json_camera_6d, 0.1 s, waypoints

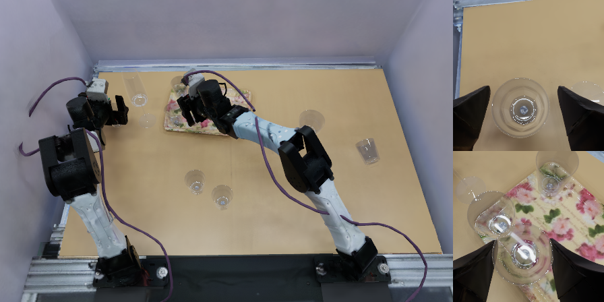R -117 -143 1091, -61 -35 71, 73 -59 33, 62. L -386 -150 1122, 11 -66 75, 99 10 -6, 83. Camera 972, -1 -49 -87
{"right": {"position": [-0.117, -0.143, 1.091], "rotation": [-0.302, -0.723, -0.622, 0.732, -0.593, 0.334], "gripper": 0.062}, "left": {"position": [-0.386, -0.150, 1.122], "rotation": [0.036, -0.748, -0.663, 0.994, 0.097, -0.055], "gripper": 0.083}}

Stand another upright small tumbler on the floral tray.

{"right": {"position": [-0.118, -0.139, 1.099], "rotation": [-0.292, -0.721, -0.628, 0.738, -0.588, 0.331], "gripper": 0.052}, "left": {"position": [-0.390, -0.142, 1.125], "rotation": [0.032, -0.755, -0.655, 0.995, 0.087, -0.052], "gripper": 0.083}}
